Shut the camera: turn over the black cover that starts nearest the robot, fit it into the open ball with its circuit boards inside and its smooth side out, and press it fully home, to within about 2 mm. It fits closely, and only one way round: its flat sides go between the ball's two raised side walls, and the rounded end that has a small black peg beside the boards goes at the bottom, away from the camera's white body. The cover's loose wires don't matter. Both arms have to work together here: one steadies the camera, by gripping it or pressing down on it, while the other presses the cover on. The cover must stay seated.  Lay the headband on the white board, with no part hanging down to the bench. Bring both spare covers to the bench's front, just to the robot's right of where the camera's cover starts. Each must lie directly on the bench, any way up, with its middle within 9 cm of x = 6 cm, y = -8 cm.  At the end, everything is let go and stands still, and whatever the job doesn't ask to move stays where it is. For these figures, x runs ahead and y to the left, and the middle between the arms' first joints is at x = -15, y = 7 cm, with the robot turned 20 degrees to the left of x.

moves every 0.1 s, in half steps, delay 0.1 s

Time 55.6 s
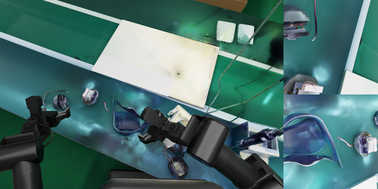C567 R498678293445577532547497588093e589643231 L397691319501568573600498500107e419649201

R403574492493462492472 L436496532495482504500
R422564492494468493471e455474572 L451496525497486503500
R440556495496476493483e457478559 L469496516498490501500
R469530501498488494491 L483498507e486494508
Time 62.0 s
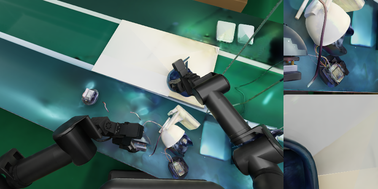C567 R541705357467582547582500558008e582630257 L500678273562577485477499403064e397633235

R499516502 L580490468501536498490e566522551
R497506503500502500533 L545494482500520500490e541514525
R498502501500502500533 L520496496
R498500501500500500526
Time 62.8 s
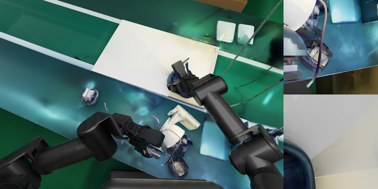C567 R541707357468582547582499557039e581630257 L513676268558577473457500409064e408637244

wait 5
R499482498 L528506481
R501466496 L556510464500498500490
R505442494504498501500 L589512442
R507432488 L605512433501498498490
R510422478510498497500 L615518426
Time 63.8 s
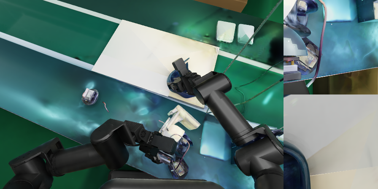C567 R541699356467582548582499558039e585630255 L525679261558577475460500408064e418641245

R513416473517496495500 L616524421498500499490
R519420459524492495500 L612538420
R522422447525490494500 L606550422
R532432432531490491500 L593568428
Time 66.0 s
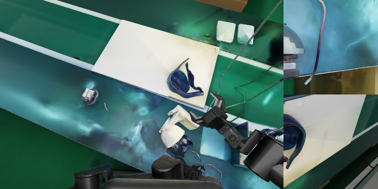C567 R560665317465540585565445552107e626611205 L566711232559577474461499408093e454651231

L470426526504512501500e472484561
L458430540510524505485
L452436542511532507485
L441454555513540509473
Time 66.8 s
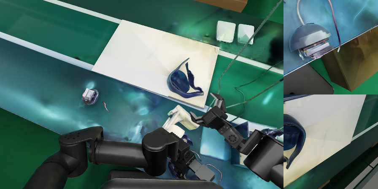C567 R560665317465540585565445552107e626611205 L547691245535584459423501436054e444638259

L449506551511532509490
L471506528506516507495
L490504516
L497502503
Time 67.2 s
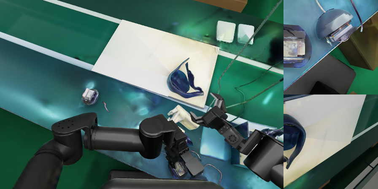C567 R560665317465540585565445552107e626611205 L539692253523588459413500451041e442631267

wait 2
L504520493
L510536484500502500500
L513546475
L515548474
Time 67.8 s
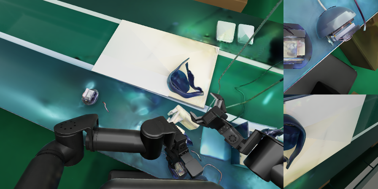C567 R560665317465540585565445552107e626611205 L539697252523588459412500452041e443632266

L513548475498502501500
L513546475
L511534480
L507524483
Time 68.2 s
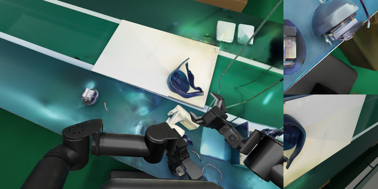C567 R560665317465540585565445552107e626611205 L542706248522588459412500452041e447635263

L505512490500502500460
L503504495500502500460
L501500498502500499473e500506492
L502500499502500499475e498506492
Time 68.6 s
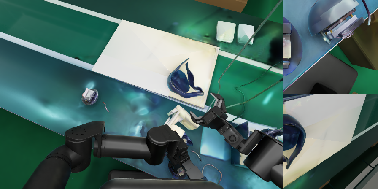C567 R560665317465540585565445552107e626611205 L542708246522588459412500453026e448636261

L501500498499500498475
L502500499498500499475
hold
hold
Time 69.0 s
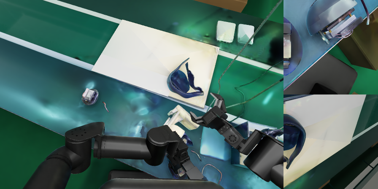C567 R560665317465540585565445552107e626611205 L543708246522588458412500453026e448637261

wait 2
R502500493504498499500 L499478496
R504498484510496497500 L495458491
R508498470519494494500 L491432497496496493490
R513500459525494492500 L482420510490492488490
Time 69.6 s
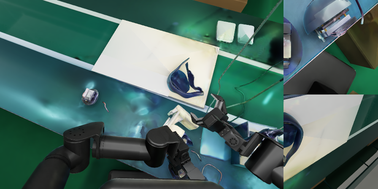C567 R560664315464534587563441550107e627609204 L542703244523588458412500453026e445636261

R512506450525492492500 L471410530481486485490
R508508452525492492500 L467408541475482480490
R505506453527492492500 L464412561471478473490
R500504452529492493500 L463414572465474469490
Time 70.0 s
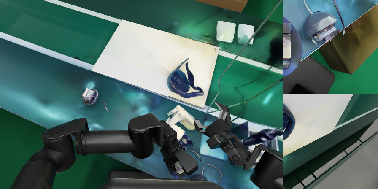C567 R562662307461517590557427538107e629605201 L537685250537577448417502444026e433635262

R494502454529492493500 L468420587464470469490
R489502457529492491500 L471426592462470470490e462512470
R482498462529492491500 L483430595461470468490e486516473
R478498463529492493500 L493436594461470468490
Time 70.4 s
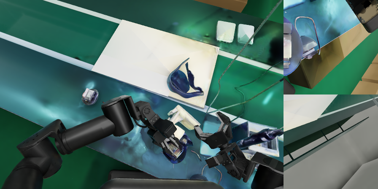C567 R560660298455498589550417523107e628607198 L531668267563550440430502429026e423635257

R473496466527492494500 L504440597461472468490
R470496471527492494500 L515440598460472466490
R467492474529492493500 L526444594461472468490
R463494474527494494500 L532450593464474469490
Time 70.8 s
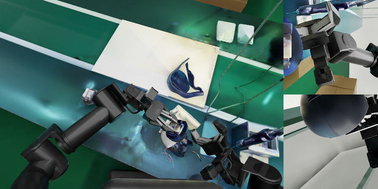C567 R554658291449481584544411507107e625613196 L532656286582516446446494416026e427638256

R471496481520496496500 L534456578471480473490
R482498489514496498500 L530466564477482478490
R493500496508498498500 L519476534488490487490
L508488512496498495490
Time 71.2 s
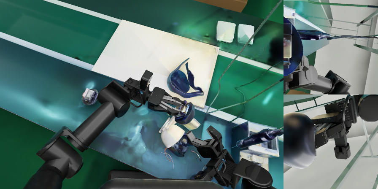C567 R549657287445472579541409496107e622617195 L538649300590493457456485411026e437639257

L501492504
L501494502
L500494500
L502492499
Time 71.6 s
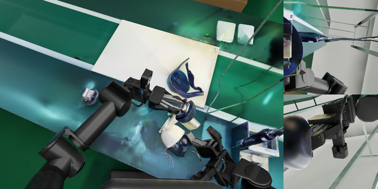C567 R549657287445471579541409496107e622617195 L538649301590492457457484411026e438639257

L500494500
L500496500
hold
hold
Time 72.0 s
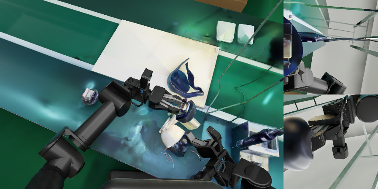C567 R549657287445471579541409496107e622618195 L538648301590491457457485411026e438639257

R490494516
R481486533
R473478544
R470474547
R470476545
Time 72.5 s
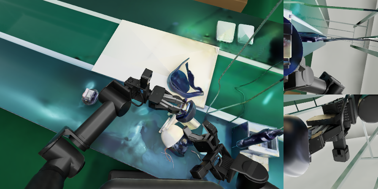C567 R545655294445473579540409496107e620621196 L538648301590491457456485411026e438639257

R471476542
R476480537
R478482532
R482486524
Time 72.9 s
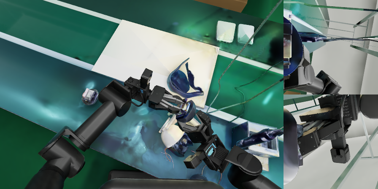C567 R539652301445472579541409496107e617626199 L538648301590491457456485411026e438639257

R487490519
R495496510501502502460
R499498504501502502460
R500500500500500500460
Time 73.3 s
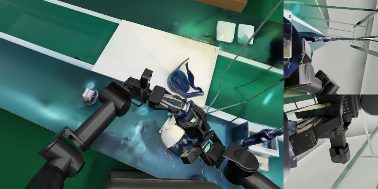C567 R537650305446471579541409495094e615628201 L538648301590491457456485411026e438639257

R500502500498500501460
R500502500498500501460
R500502500500500500460
hold
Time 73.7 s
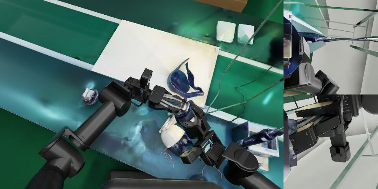C567 R537650305446471579542409495090e615628201 L538648302590491457457485411026e438639257

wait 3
L502500499500500500525
L502500499500500500525
L500500500500500500521
L498504501501498502506
hold
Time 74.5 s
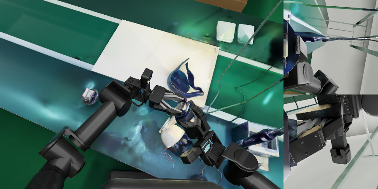C567 R537651305446471579542409495090e615628201 L538647301590491457456485411049e438639257

L498504501
L498504501
R507502496 L477500513
R514506490 L455496524
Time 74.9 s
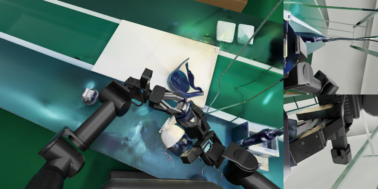C567 R537651304446471579542409495090e615628201 L538647301590491457457485411050e437639257

R524522476493500490490 L451502523502492512500
R530532468486500481490 L459512517503486522500
R534540454480502475490 L474522495507482529490
R536546445476502470490 L485534486507478536490
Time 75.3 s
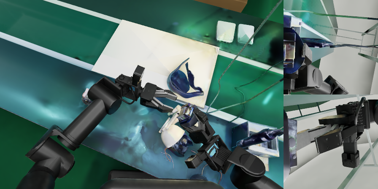C567 R542655300445481581534406500090e620621199 L530649305593502464465482408048e428638256

R536556433470502463490 L502544466506474542485
R537560428468502457490 L514550456508472548490
R535562423466502456490 L519550446509474550485
R535562423463502455490 L520548450509472550490
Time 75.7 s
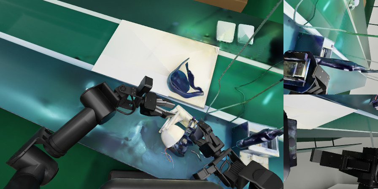C567 R551667288446513583506402520090e629604198 L531659301593534486492479402032e418638252

R533562423463502455490 L524546449510472547486
R533562423466502456490 L528544448510474547490
R531558424467502460490 L530540447508474546487
R532556428467502460490 L532534453506474542492
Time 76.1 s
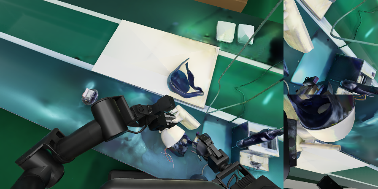C567 R559680274460550577476413543090e633591202 L533671293574567509522489403015e424641250

R526544440473502466490 L530528455506480534494
R521536452480502475490 L528522462504484526500
R511518474490502488490 L520512475500492515500
R502506491 L502504501500494508500e511488522
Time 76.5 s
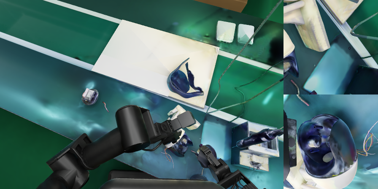C567 R565688263474570567458429557090e633591201 L538678285555581520536499407004e441646248

L500498508
hold
hold
hold
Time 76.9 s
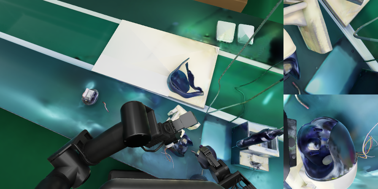C567 R565689263474570567459430558090e632592200 L538678285553582521538500407003e442644250

R498500499 L499512502
R498502499 L496524501
R492508502499502498490 L492536500
R489512505 L494538500e465484521
R487510506 L494534500e466480527
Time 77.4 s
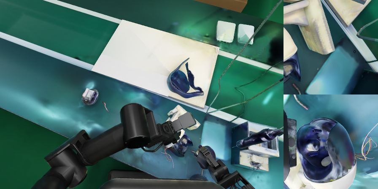C567 R563690263475570567458430558090e632594198 L539682285554582521538499407003e439644251

R492508507499502498490 L488532508
R489510505 L493524504
R487510506501502498490 L496520501
R491508505 L496520499e488488514
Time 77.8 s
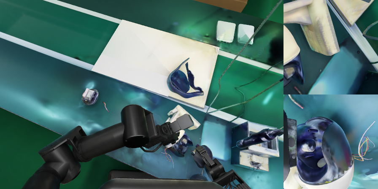C567 R561692264477571567458431559090e630599195 L538687286554581522538500407003e435641254

R493504504 L491522498e486486517
R497502503 L487522500
L485522498
L484522496
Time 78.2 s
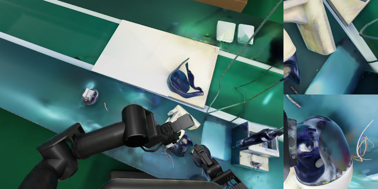C567 R560692264478571567458431559090e629602193 L540687286556580522538499407003e434639256

L484522496
L484522496500500506500
L484522496500500506500
L484522496498500507500
L484522496498500507500
R497504503 L484522496498500507500
R493508506 L484522496498500507500
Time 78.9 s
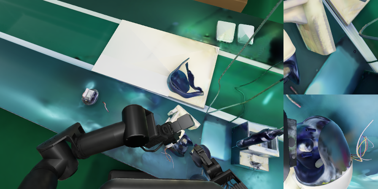C567 R560693264478571567458431559090e628603192 L540687286556580522538500407003e434639256

R493508506 L484522496498500507500
R493508506 L484522496500500506500
R493508506 L484522496500500506500
R493508506 L484522496498500507500
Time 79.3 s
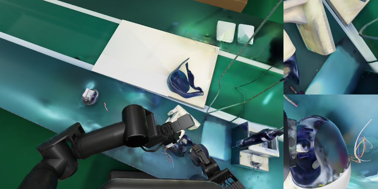C567 R559694265478571567458431559090e627606191 L540687286556580522538500407003e434639256

R494508508 L484522494498500507500
R492510507 L484522494498500507500
R492508507 L484522494498500507500
R493508506 L484522494498500507500
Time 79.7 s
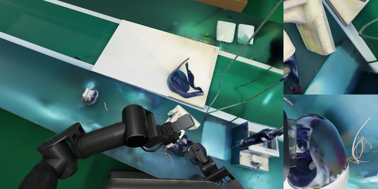C567 R557696266478571567458431559090e626609190 L540687286556580522538500407003e434639256

R494510508 L484522494498500507500
R493510506 L484522494498500507500
R492508507 L484522494498500507500
R492508507 L484522494498500507500
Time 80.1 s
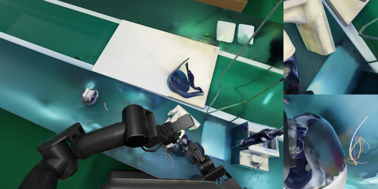C567 R556698267478571567458431559090e624612189 L540687286556580522538500407003e434639256

R493508506 L484522494498500507500
R493508506 L484522494498500507500
R493510506 L484522494498500507500
R493508506 L484522494498500507500
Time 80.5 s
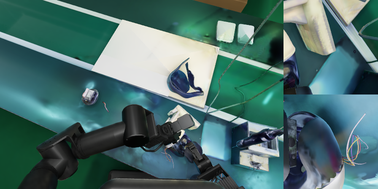C567 R554700269478571567458431559090e622614189 L540687286556580522538500407003e434639256

R493508506 L484522494498500507500
R492508507 L484522494498500507500
R493508506 L484522494498500507500
R493508506 L484522494498500507500
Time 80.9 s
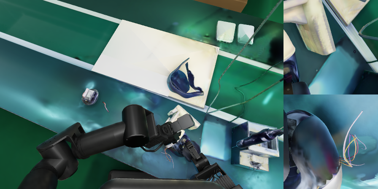C567 R553702270478571567458431559090e621617188 L540687286556580522538500407003e434639256

R493510506 L484522494498500507500
R493508506 L484522494498500507500
R493506506 L484522494498500507500
R493508506 L484522494498500507500
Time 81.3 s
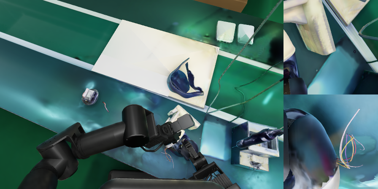C567 R552704271478571567458431559090e619619188 L540687286556580522538500407003e434639256

R495506504 L484522494498500507500
R495506506 L484522494498500507500
R493508506 L484522494498500507500
R493508504 L484522494498500507500
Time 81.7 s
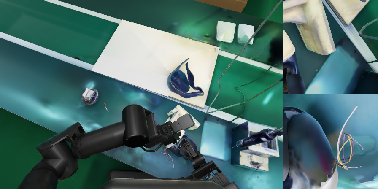C567 R551705272478571567458431559090e618621188 L540687286556580522538500407003e434639256

R493508504 L484522494498500507500
R491508505 L484522494498500507500
R493508506 L484522494498500507500
R493508506 L484522494498500507500
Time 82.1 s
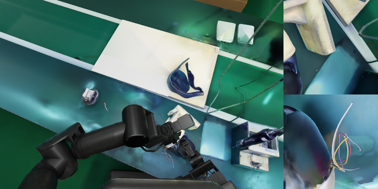C567 R549707273478571567458431559090e616624188 L540687286556580522538500407003e434639256

R492508507 L484522494498500507500
R492508507 L484522494498500507500
R492508507 L484522494498500507500
R493510504 L484522494498500507500
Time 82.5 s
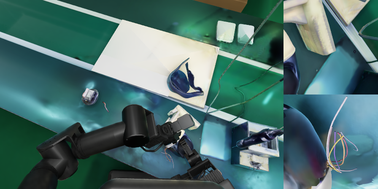C567 R548709274478571567458431559090e615626189 L540687286556580522538500407003e434639256

R493510504 L484522494498500507500
R494506502 L484522494498500507500
R500500500 L482522497498500507500
L482522497498500507500
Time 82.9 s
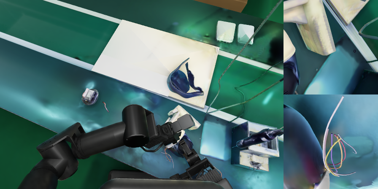C567 R547710274478571567457431559090e614627189 L540687286556580522537500407003e434639256

R499498498 L482522497500500506500
L482522497500500506500
L482522497498500507500
L482522497498500507500
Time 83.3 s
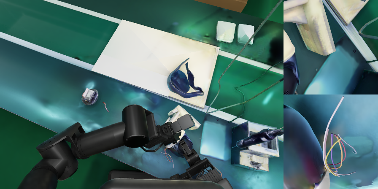C567 R547710274478571567457431559090e614627189 L540687286556580522537500407003e434639256

L482522497498500507500
R500500500500500500514 L482522497498500507500
R500500500500500500509 L482522497498500507500
R500500500500500500508 L482522497498500507500
L484522494498500507500
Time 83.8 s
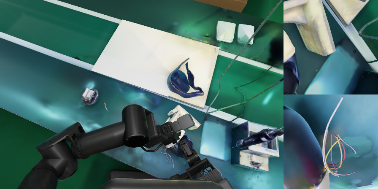C567 R547710274478571567458431559097e614627189 L540687286556580522537500407003e434639256

L484522494498500507500
L484522494498500507500
L484522494497500505500
R507490496 L484522494497500505500
R514482490 L484522494498500507500
R522472483497496503500 L484522494498500507500
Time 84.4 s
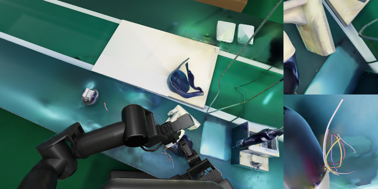C567 R548709273478571567457431559098e615625189 L540687287556580522537500407003e434639256

R526466475493492506500 L483522493498500507500
R528464475493490506487 L483522493498500507500
R525466474493490506487 L483522493498500507500
R523470479493490506472 L486522494498500507500
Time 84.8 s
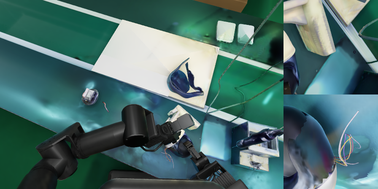C567 R552702269471572563458431559092e623614191 L540687287556580523538500407003e434639256

R521476479495490506479 L486522494498500507500
R517482487497494503464 L483522493498500507500
R513488488498498499474 L483522493498500507500
R507492494500500500469 L483522493498500507500
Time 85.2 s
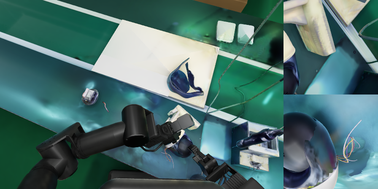C567 R556697266465572559458431559055e629603196 L540687287556580523538500407003e434639256

R505498496500500500482 L486522494498500507500
R504500499499500498489 L486522494498500507500
L483522493497500505500
L483522493497500505500
